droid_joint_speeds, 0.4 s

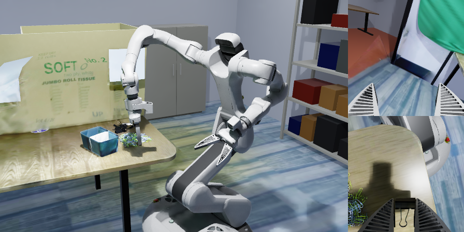R joints 55 -40 -146 -105 16 18 55, 289 -180 91, -9 5 -100, 45 89 0, 39. L joints 141 -18 -9 -167 -16 31 -11, 212 266 156, 93 2 -38, 14 -94 30, 119. Base. Camera 1108 1216 816, -57 -75 -34, -80 60 0

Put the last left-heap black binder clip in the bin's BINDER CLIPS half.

[0.02, -0.02, 0.00, 0.01, 0.02, 0.03, 0.03, 0.89, 0.00, 0.00, 0.00, 0.00, 0.00, 0.00, 0.00, 0.01, 0.000, 0.000, 0.000]
